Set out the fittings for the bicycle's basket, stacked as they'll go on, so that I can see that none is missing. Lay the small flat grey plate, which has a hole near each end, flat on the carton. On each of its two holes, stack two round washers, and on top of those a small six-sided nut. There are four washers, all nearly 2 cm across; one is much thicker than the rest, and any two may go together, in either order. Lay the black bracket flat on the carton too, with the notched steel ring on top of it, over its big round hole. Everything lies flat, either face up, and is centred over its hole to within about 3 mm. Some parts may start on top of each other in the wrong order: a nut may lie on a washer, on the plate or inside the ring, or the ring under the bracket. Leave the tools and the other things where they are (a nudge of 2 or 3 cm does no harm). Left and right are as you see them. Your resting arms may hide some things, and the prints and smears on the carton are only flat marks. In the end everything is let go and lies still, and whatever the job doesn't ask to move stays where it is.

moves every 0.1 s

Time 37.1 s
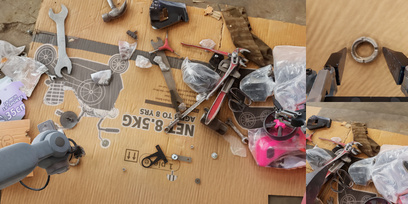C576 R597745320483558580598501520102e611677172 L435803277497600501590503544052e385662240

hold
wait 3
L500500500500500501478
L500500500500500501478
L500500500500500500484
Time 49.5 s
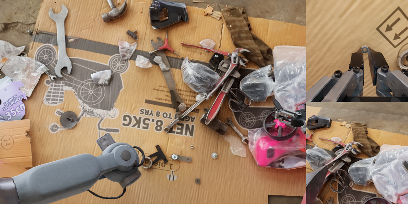C576 R597745320483558580598501520102e611677172 L477801269495600499582504557008e406685242

L531467509500504499493
L553471514501506498493
L563479515501506499493
L566492515501506499493
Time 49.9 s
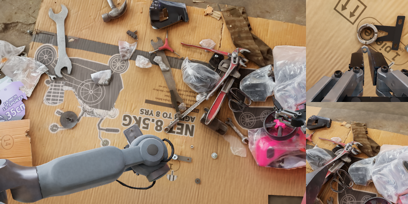C576 R597745320483558580598501520102e611677172 L498791273496600500586503551008e418690249

L563502516501506500493
L550513512500505501493
L541519511500504501493
L519521507
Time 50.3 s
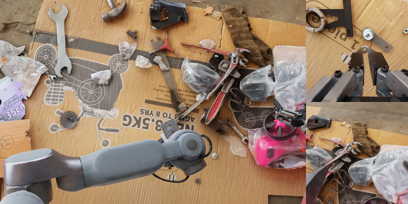C576 R597745320483558580598501520102e611677172 L519795276497600500589503545008e437695254

L506518504500501501493
L498511502
L499504500e500498505
Le499498505
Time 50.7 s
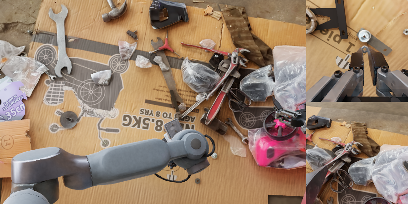C576 R597745320483558580598501520102e611677172 L520799277496600500590504544008e440696255

hold
hold
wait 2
L498502503500500500508
L498504504
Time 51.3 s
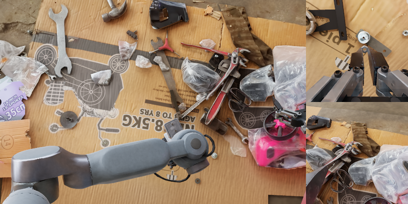C576 R597745320483558580598501520102e611677172 L520799277496600500590503544009e440695256

L496505506
L496504506
L497504507e498495510
L498503505e498494512
